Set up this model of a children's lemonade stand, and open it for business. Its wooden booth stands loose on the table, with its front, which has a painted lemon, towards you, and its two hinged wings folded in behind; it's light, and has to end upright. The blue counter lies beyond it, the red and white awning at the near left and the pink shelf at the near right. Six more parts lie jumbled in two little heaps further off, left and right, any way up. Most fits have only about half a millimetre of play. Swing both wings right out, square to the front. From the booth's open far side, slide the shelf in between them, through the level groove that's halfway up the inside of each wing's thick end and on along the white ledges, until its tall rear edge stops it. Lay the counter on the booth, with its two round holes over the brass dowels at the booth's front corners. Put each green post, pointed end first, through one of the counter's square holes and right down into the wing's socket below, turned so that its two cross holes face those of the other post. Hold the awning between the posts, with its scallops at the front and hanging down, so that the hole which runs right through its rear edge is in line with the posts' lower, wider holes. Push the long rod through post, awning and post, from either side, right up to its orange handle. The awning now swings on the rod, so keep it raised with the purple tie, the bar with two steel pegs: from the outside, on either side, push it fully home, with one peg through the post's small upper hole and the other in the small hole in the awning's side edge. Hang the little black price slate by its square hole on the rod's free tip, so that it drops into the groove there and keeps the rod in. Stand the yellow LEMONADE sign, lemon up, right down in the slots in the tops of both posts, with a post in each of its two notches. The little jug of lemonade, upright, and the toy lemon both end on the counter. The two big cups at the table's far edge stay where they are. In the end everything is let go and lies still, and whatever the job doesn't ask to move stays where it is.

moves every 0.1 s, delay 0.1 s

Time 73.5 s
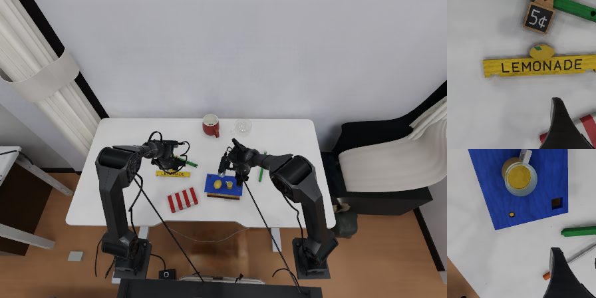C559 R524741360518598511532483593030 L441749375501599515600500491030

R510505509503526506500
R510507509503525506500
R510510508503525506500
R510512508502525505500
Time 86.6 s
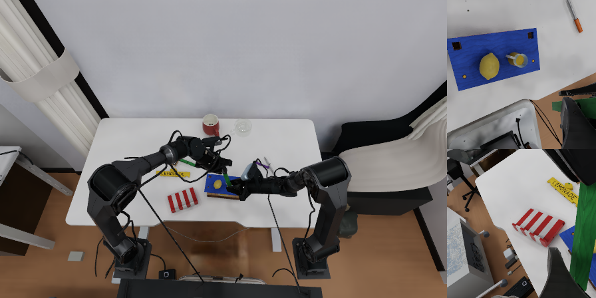C559 R504723341414545522541536584034 L500711351548588504586454480012

R501503501 L500495501
R502503501 L500496501
R508499499 L500496500
R513495497 L500496500
R516493495 L500496501
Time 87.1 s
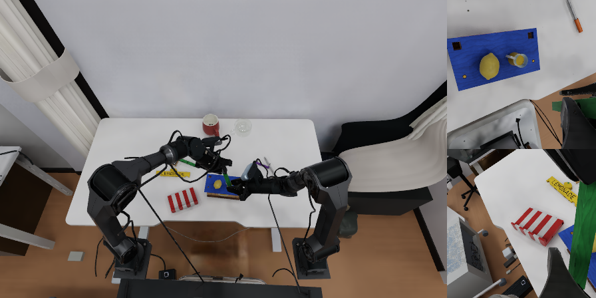C559 R505722342414546523541535585034 L500711351548588504586454480012

R516495494 L500497500
R513497494 L500497500
R511497494
R510497495
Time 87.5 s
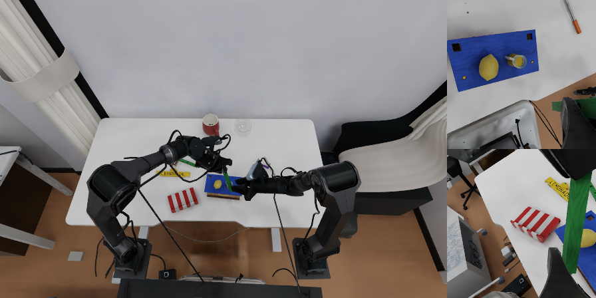C559 R509720341414546523541534585034 L500710352549587505586453479012

R509497495
R509498495
R507498495
R505499495
